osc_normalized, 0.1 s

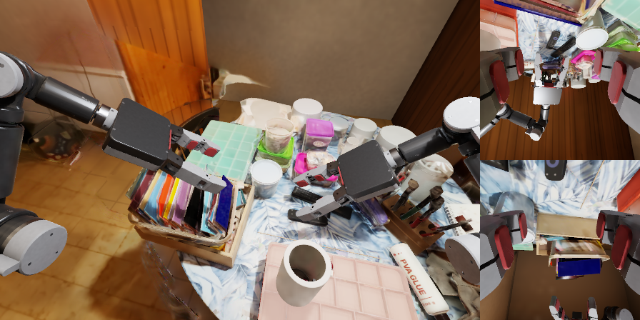R 493 -194 129, 8 70 -71, -99 13 2, 106. L 486 54 283, 11 -74 -67, 99 12 3, 106. Base. Camera 77 -4 729, 70 -1 -71, -1 -100 -1

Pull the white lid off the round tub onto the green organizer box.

[0.000, 0.000, 0.000, 0.000, 0.000, 0.000, -0.99, 0.000, 0.000, 0.000, 0.000, 0.000, 0.000, -1.00, 0.013, 0.027, -0.003]
